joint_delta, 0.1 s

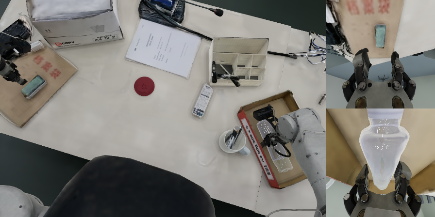R joints -8 -35 -10 -72 -12 -16 72, 409 -415 23, -11 -8 -99, 61 -79 0, 77. L joints 7 -8 1 -72 6 -34 -71, 347 601 148, 0 0 -100, -39 -92 0, 60. Camera 191 -23 1012, 22 7 -97, 29 -96 0

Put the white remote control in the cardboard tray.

R501502501498501500501501
